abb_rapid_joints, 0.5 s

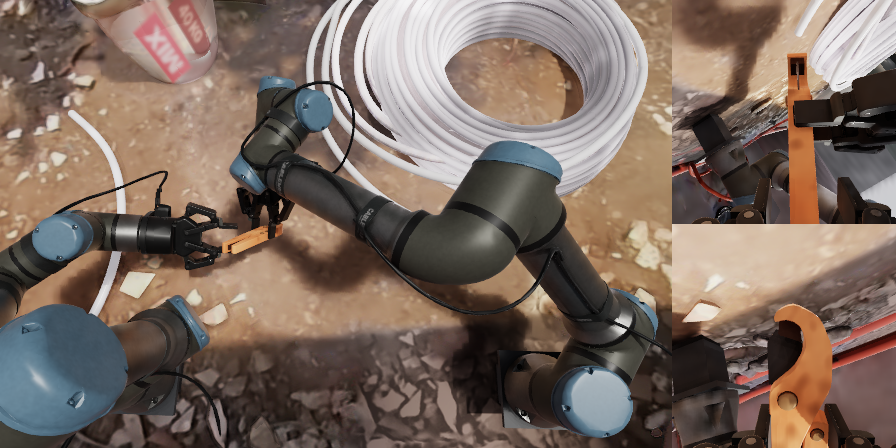R joints -33 -143 -55 -111 142 62, 315 175 264, -87 9 -49, -25 -93 27, 37. L joints -52 -81 -144 -111 39 13, 288 230 306, 5 -96 -26, 85 -9 51, 48. Camera 83 -1 1155, 27 2 -96, 3 -100 -1
T_ROB_R: MoveAbsJ [-33.5,-143.2,-54.8,-110.9,142.3,61.7], vmax, fine, tool0;
T_ROB_R: g_MoveTo 37.4;
T_ROB_L: MoveAbsJ [-51.9,-80.6,-144.4,-111.2,38.7,12.7], vmax, fine, tool0;
T_ROB_L: g_MoveTo 47.7;

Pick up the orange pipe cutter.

T_ROB_R: g_MoveTo 0.4;
T_ROB_L: MoveAbsJ [-53.3,-80.6,-145.2,-109.8,37.3,12.2], vmax, fine, tool0;
T_ROB_L: g_MoveTo 39.9;
